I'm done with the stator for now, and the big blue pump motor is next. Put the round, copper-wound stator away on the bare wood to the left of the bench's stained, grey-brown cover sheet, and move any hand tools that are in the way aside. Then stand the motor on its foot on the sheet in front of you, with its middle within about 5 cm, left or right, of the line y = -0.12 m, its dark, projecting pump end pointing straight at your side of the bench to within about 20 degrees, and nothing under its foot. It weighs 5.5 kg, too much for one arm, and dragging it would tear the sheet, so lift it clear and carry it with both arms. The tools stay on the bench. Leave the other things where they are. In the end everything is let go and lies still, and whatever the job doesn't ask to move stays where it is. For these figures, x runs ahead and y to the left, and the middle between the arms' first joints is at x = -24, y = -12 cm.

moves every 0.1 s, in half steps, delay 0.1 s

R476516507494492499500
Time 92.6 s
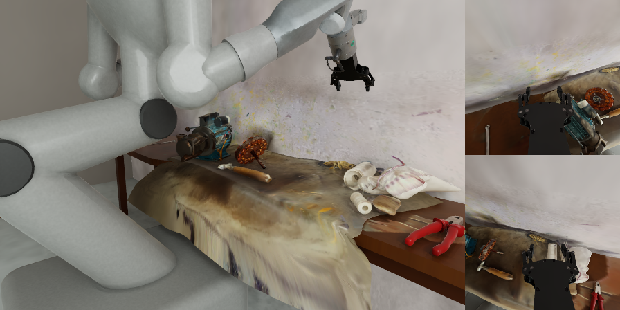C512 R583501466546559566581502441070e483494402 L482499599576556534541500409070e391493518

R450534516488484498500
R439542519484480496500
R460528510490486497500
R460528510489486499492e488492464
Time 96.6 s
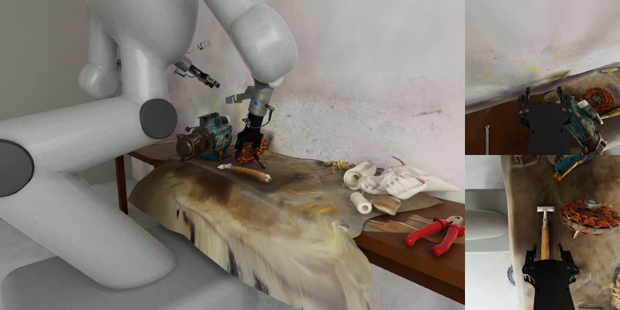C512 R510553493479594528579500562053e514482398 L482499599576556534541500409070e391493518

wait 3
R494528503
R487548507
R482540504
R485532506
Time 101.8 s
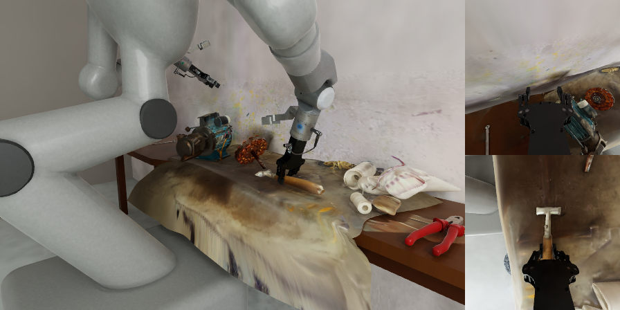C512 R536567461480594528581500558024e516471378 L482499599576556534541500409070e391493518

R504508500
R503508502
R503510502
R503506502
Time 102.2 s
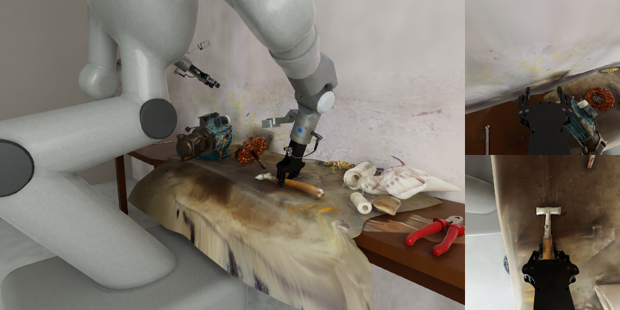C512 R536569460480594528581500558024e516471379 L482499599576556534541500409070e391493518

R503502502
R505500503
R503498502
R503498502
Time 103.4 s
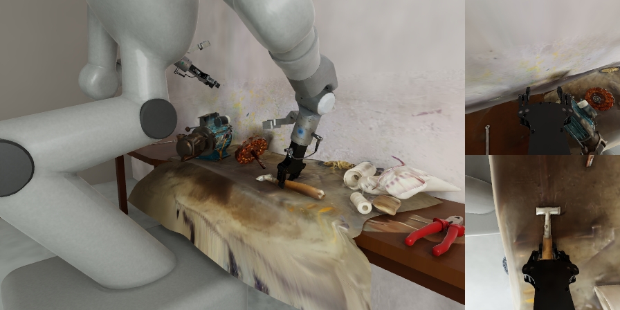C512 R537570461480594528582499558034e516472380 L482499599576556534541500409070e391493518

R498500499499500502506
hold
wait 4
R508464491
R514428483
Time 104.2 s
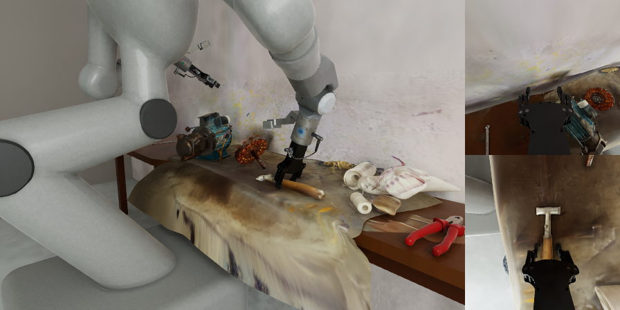C512 R537568460479594528582501558048e516471379 L482499599576556534541500409070e391493518

R512436500498512503500
R498460520499524511500
R488472542501530514500
R486478549498532515500
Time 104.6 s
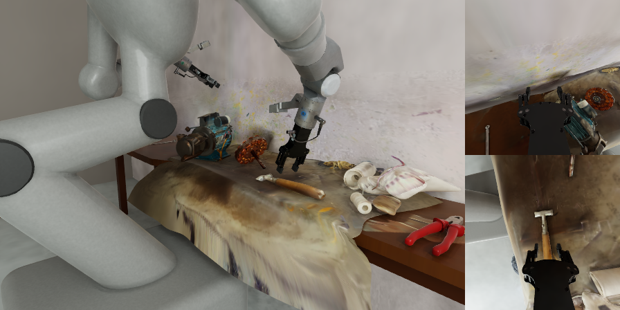C512 R538558462478593529588506547048e517469377 L482499599576556534541500409070e391493518

R481480554499532518506
R486478554500532516506
R490480551500532516506
R489480553500534516500
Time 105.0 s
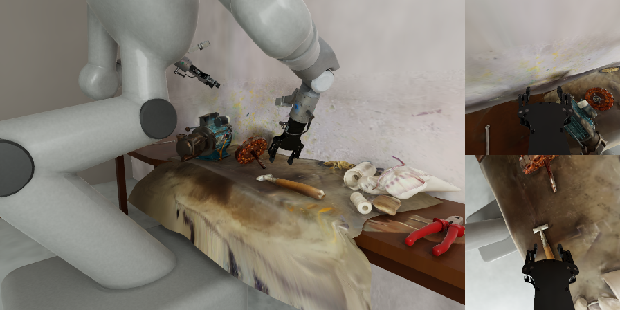C512 R534554472474590534595519523053e516474382 L482499599576556534541500409070e391493518

R489480553499534518500
R485480551499532518500e488524530
R488480550498534515505
R488480550498534515505
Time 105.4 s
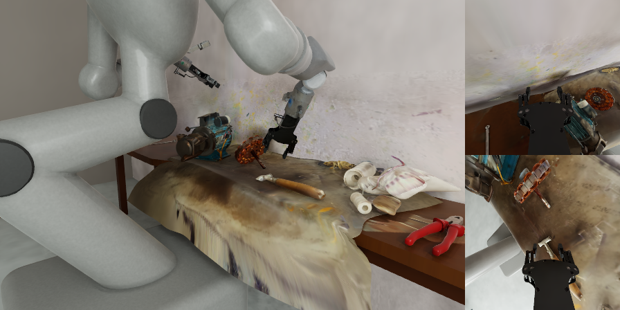C512 R532550482472588539595531498056e512479388 L482499599576556534541500409070e391493518

R483480555502532517505
R484480553502532517500
R483480550499534518500
R488484546495534518500e557466497
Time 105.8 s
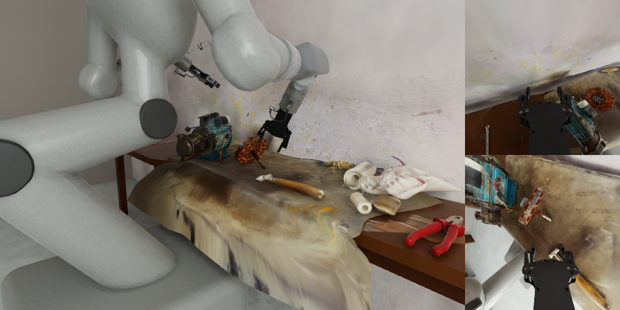C512 R528546493471583547587543477061e508484395 L482499599576556534541500409070e391493518

R492484543492540518505e543476506
R489482549490544522505e512500520
R484482549489544524505e486518533
R483482548493538521500
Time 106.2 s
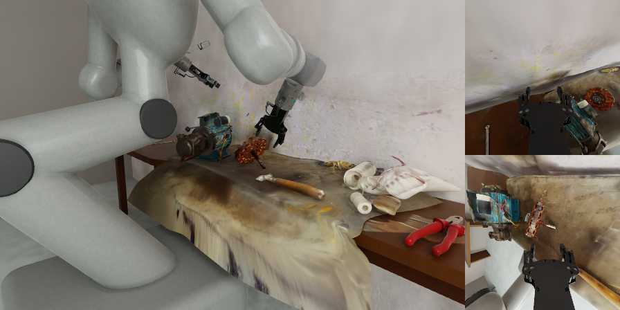C512 R527543501473581551575551458065e512482396 L482499599576556534541500409070e391493518

R485484540497530517500e474522529
R487494523500514509500e502500505
R497498510498508503500
R502494513498510503500
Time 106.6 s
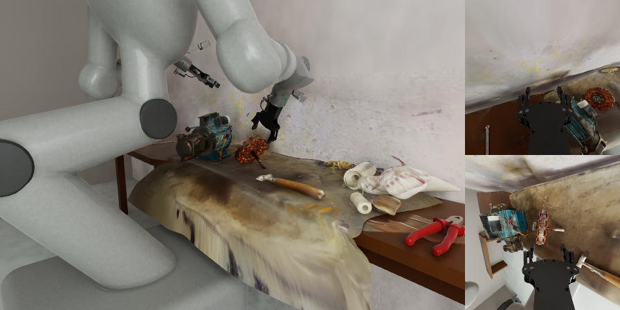C512 R524540508474580554561557445066e509485401 L482499599576556534541500409070e391493518

R498494515500510504500
R495496513500508504500e523486492
R497498510500508504500e533480486
R506500501497508501500
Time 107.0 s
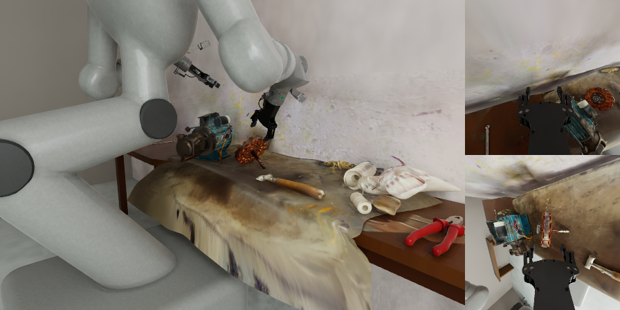C512 R523539512474579556554560441066e510485402 L482499599576556534541500409070e391493518

R501496507499508502500
R498496508e514490499
R497496505e515490497
R505500498
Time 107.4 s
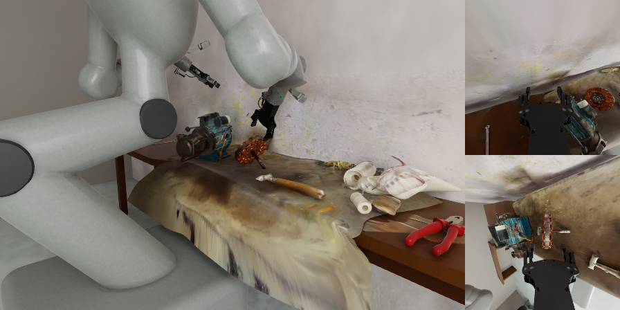C512 R523539513476579557551560438066e513483401 L482499599576556534541500409070e391493518

hold
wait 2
R497520514500504500500
R492536527
R486526522
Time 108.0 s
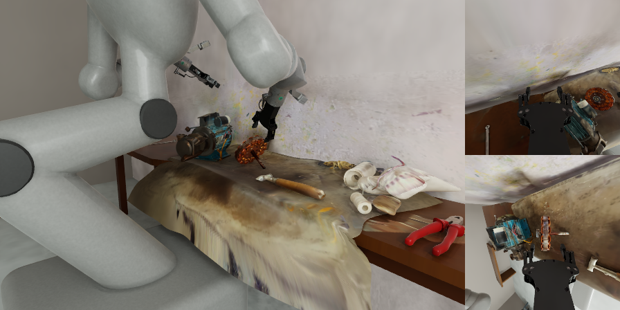C512 R523541514477579557551559438066e513483402 L482499599576556534541500409070e391493518

R489522519
R493526521
R489526519e508498518
R494514510e511494509
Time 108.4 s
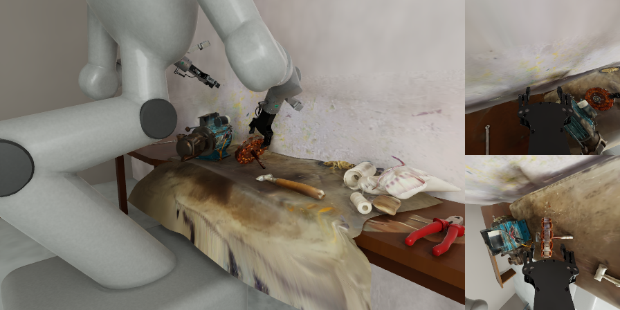C512 R521546519477579557550560438066e512485406 L482499599576556534541500409070e391493518

R499512506
R500514509
R496514511
R494510510
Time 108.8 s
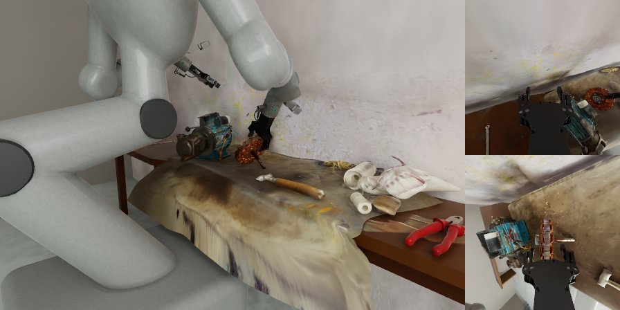C512 R520549520477579557550560438066e513484408 L482499599576556534541500409070e391493518

R496510507
R496510507
R495510509
R496506507
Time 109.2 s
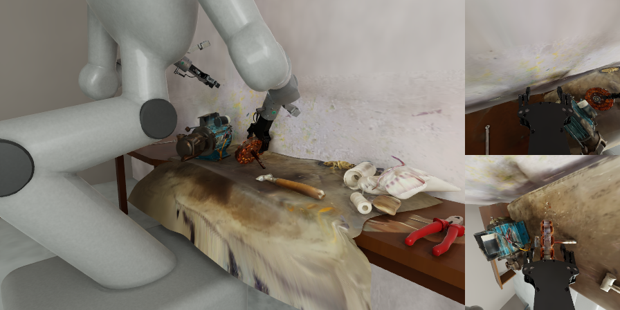C512 R520551522477579557550560437067e513485410 L482499599576556534541500409070e391493518

R498504503500502500460
R499502502500502500460
R497502501500500500460
R497500501500500500464
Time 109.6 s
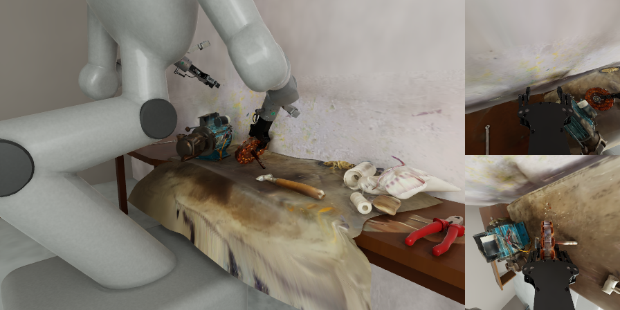C512 R519552523477579557550560437033e512485410 L482499599576556534541500409070e391493518

R498502499498500499472
R498502499498500499472
R500502500499500502472
hold
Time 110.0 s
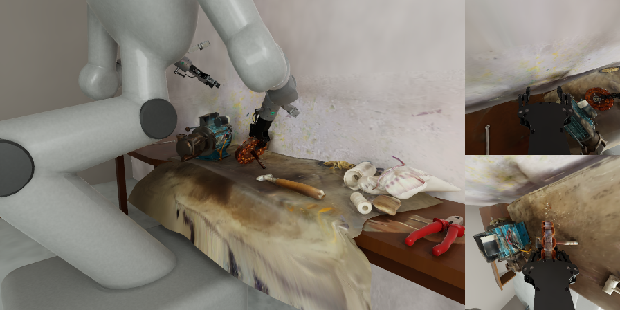C512 R519552523478579557550560437029e512485410 L482499599576556534541500409070e391493518

hold
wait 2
R498492499
R498482499
R498466499500506500490
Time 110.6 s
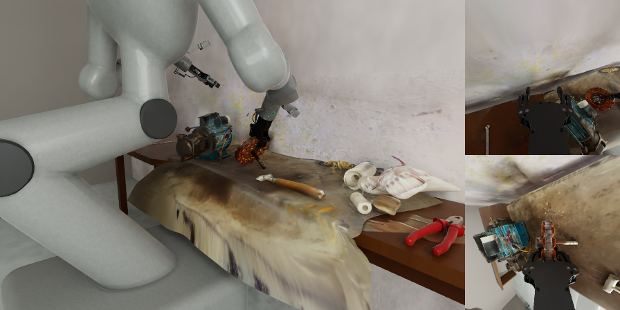C512 R519552522477580556550559436029e512485410 L482499599576556534541500409070e391493518

R500452504502514501490
R497450514505526503490
R493452521509534505490
R488464516509536505490
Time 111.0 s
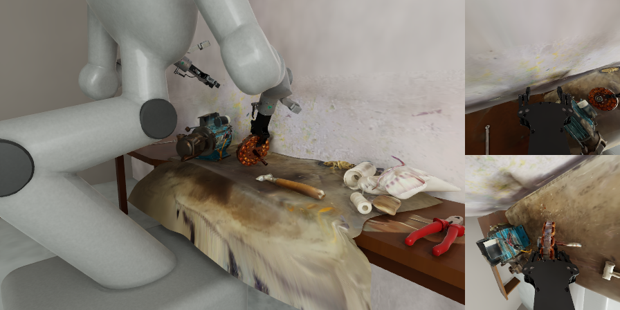C512 R520548519486582555540556427029e508487407 L482499599576556534541500409070e391493518

R486464517509536505490
R488466518507536504490
R489470519507538504490
R488470521509538505490
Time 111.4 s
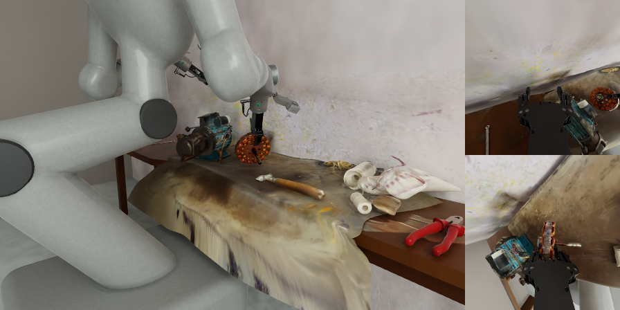C512 R520547519501582557517556419029e499490404 L482499599576556534541500409070e391493518

R489472519509536505490
R491474520509536505490e437516515
R494474519510538503490e435514518
R491474520510538503490
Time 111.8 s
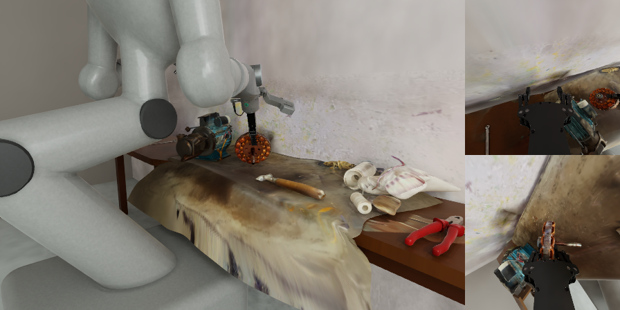C512 R519547519516582554492556418029e487493405 L482499599576556534541500409070e391493518

R491476520510536503490
R493478521510536503490
R494480522511538501490
R495486520517536498490
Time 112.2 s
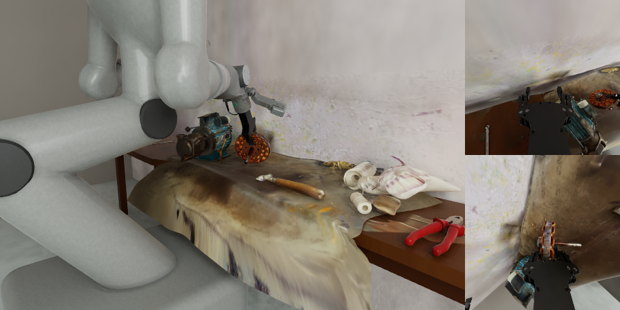C512 R518547519529582550468557425029e477495409 L482499599576556534541500409070e391493518

R495492520522534494490e476500502
R497498517516522495490e501500498
R500502516509506496490
R509492517507504495490
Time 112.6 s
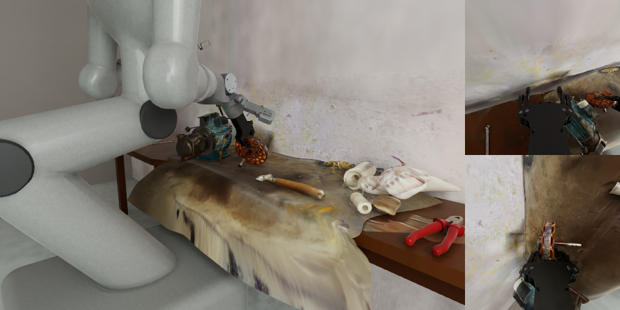C512 R516549520540577549455564437029e472495409 L482499599576556534541500409070e391493518

R508496511505502498490
R504500509e528500500
R503500506e534500496
R503502506
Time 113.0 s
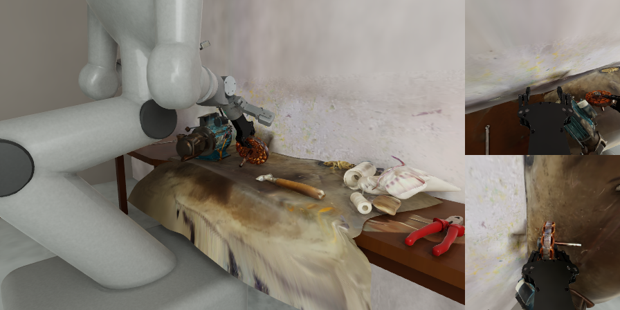C512 R517550521542575551454566440029e474495409 L482499599576556534541500409070e391493518

R504506505
R503510502
R502512501e521500500
R501512498e521500500
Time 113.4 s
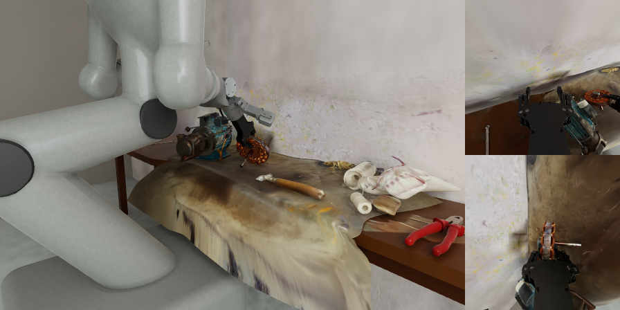C512 R518550522542574552455567441029e476495409 L482499599576556534541500409070e391493518

R500510496
R500510496
R500510496
R500510496
R500510496
R498510495
R498508495
R500508496497500501540 L512510475505508507500
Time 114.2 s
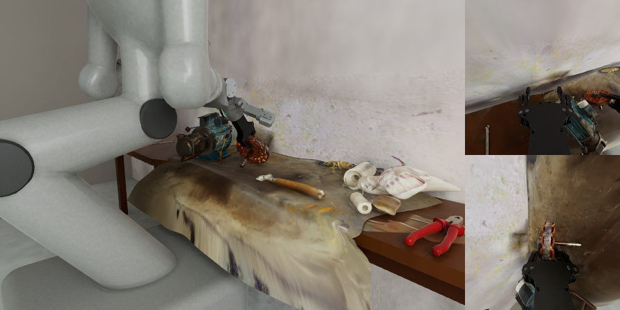C512 R518550523542574552455567441029e478495409 L482499599576556534541500409070e390493518

R500510496497500501540 L527518448512518516500
R501504498498500499536 L524516449510518515500
R502498501501500498517 L523518451510516515500
R502498501500500500505e520498497 L527522444513518518500
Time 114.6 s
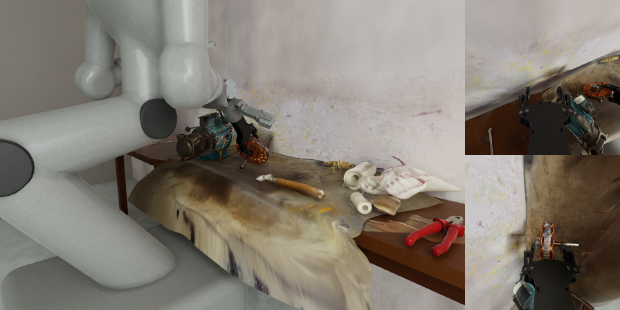C512 R517552522542575551455566440067e478495409 L486501591574560531531510405070e388492519

Re524498498 L524518449510516515500
R492474486 L521516450510516515500
R474454469 L524522445513520518500
R471458470 L523518451512518516500
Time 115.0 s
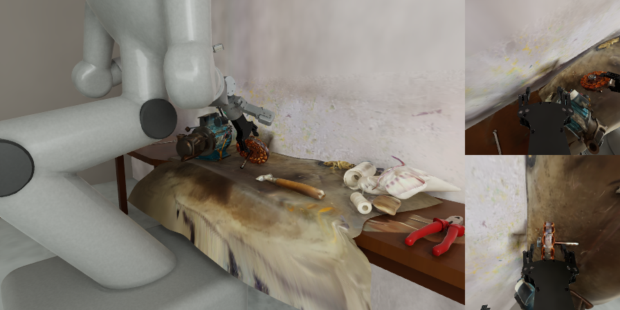C512 R517548520543575551455566440069e480494407 L491506580570567527518520404070e385491522

R482464471502496501500 L520518452511516513500e505500507
R492462466503494499500 L522522444513518514500e507500504
R497470469503494499500 L524518445509518512500
R508480473503486499500 L519520446511516509500
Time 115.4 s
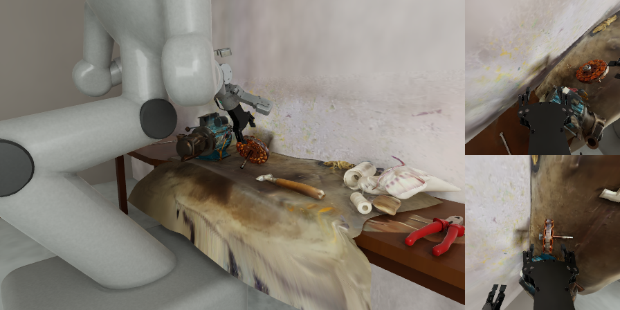C512 R514540514542574553458567439069e482493399 L495510570565572525503530405070e385491524

R522484473504480500500 L518526444515516506500
R533482470505478498500 L518534432512518507500
R521490479503488499500 L511522456504512505500e503508474
R523492479501488498500 L508522457507512504500e502508471
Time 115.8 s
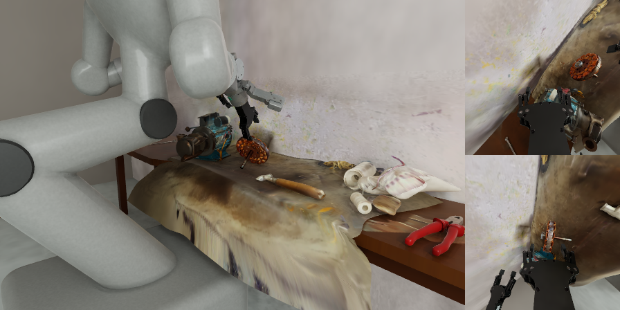C512 R518536509535572561467570437069e488489389 L499515559564573524491539408070e384490523

R526488478504480500500 L512532445511514504500
R543484469504478497500e534470452 L511540431510518506500
R526492478501488498500e517482470 L507526456504512505500
R523492479503488499500 L507528456507512504500
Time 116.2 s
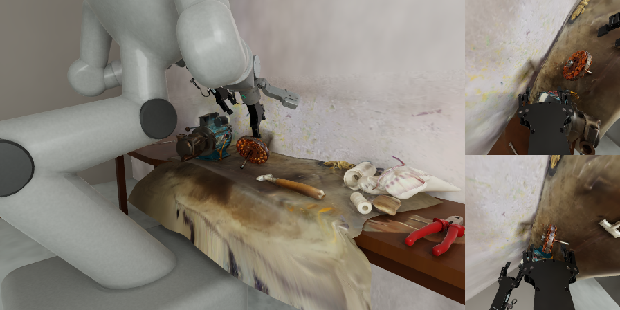C512 R524534505527570566477572434069e494485382 L501521549564573523481545413070e384491519

R526488478506480501500 L510532446513514505500e499504477
R543486469504480497500 L510540432511518509500e502506476
R528494479501488498500 L509526452504512505500
R530492480501488498500 L507526456507510504500
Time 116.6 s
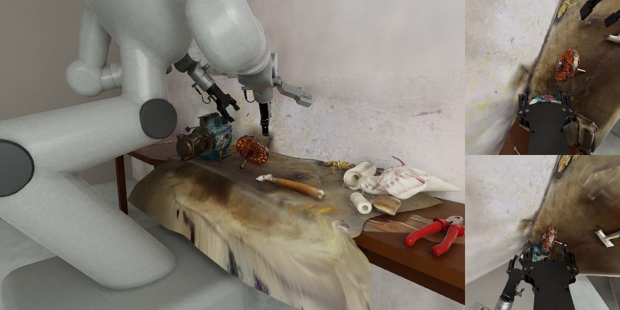C512 R529531501518567572486574435069e499479375 L503526540564573523471551419070e384492516

R532488476504482500500 L510534446511514504500
R544488470504482497500 L509538434510518506500
R532494479501488498500 L507524456507512504500
R527494485501492498500 L506518464505508503500
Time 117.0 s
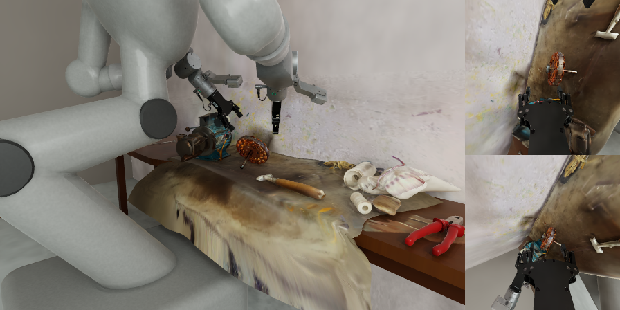C512 R535529497509565576495576435069e505473371 L504533530564574523462556426070e384492515

R521492487503490499500 L509518468507508504500
R524494486502492501500 L509518468505508503500
R520494488502494501500 L507512474503506502500
R517494491501494498500 L505510480503506502500
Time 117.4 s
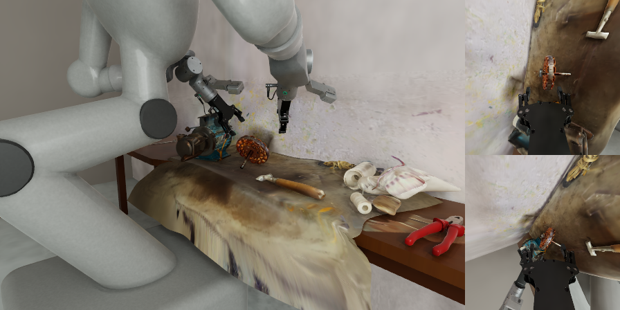C512 R538527494504563577501577437069e508470370 L505536524563574522457558431070e386493514

R514496492e504496500 L504508484504506500500
R512498495502498501500e502500501 L505506487e503502486
R509500496 L504506489502502501500e504504484
R509500496499498502500 L501508487501502503500
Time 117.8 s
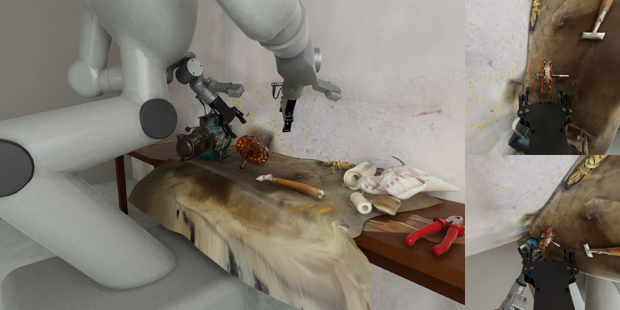C512 R540526493501562578504578438069e509469369 L507538521564574522454560434070e386493513

R509496496500496500500 L501508487
R512496495 L502506488502504501500
R508498498 L502504492
R504498500
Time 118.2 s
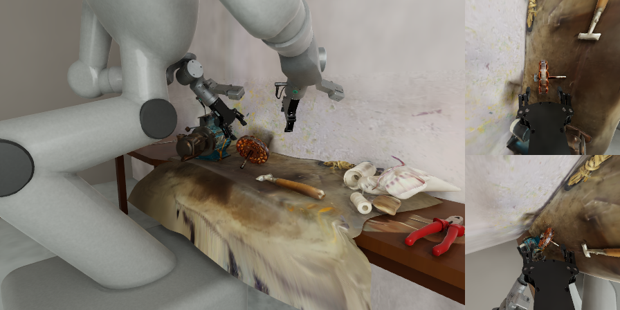C512 R541526492499562578505578438069e509468369 L507539519563574522452560435070e387494512

hold
hold
hold
hold
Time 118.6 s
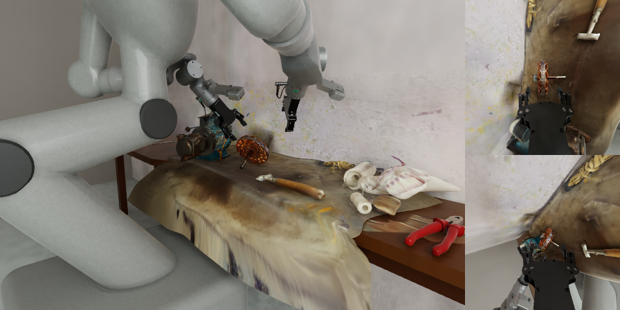C512 R542526492500562578505578438069e510468369 L507539518563574522452560436070e387494512

hold
hold
L515518506
L531536510
